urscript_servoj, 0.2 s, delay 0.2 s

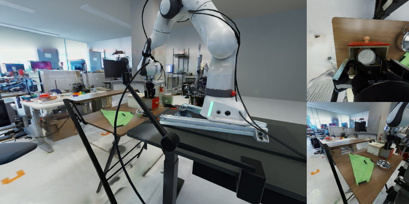R joints 1 35 -17 -120 18 153 -35, 537 -170 64, -3 -1 -100, -8 100 -1, 72. Camera -93 702 335, 55 -80 -25, -82 -57 0
servoj([0.0098, 0.6194, -0.2927, -2.1026, 0.3069, 2.6627, -0.6024])
rq_move(52)

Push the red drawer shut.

servoj([-0.0139, 0.6223, -0.2727, -2.1000, 0.3422, 2.6824, -0.6495])
rq_move(28)
